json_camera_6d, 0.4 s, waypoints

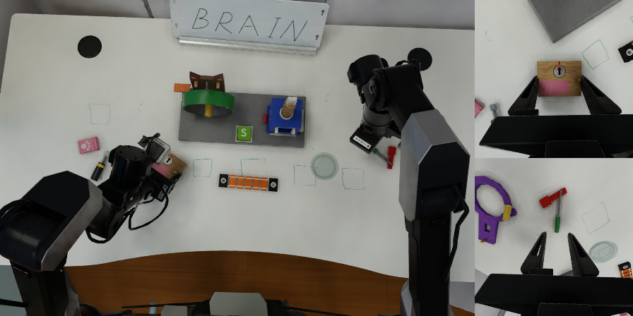R 298 -41 924, 20 32 92, -64 76 -12, 44. L -167 20 944, 32 -32 89, 83 55 -10, 76. Camera 951, 0 -17 -99
{"right": {"position": [0.298, -0.041, 0.924], "rotation": [0.741, 0.567, -0.360, -0.640, 0.759, -0.122], "gripper": 0.044}, "left": {"position": [-0.167, 0.020, 0.944], "rotation": [0.460, -0.770, -0.443, 0.829, 0.551, -0.097], "gripper": 0.076}}

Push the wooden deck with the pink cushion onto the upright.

{"right": {"position": [0.298, -0.041, 0.924], "rotation": [0.741, 0.566, -0.361, -0.639, 0.760, -0.121], "gripper": 0.045}, "left": {"position": [-0.168, 0.018, 0.917], "rotation": [0.462, -0.771, -0.439, 0.828, 0.551, -0.098], "gripper": 0.034}}
